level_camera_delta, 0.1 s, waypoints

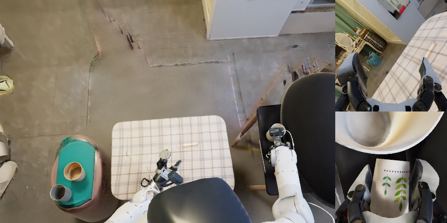R 590 1411 421, 32 82 47, 94 -33 -6, 64. L 23 1232 328, 53 -8 84, 60 73 -31, 94. Camera 1375, -1 91 41, 100 1 0

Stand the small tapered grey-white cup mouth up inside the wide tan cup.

R500500500499499501498 L500501500498500499499
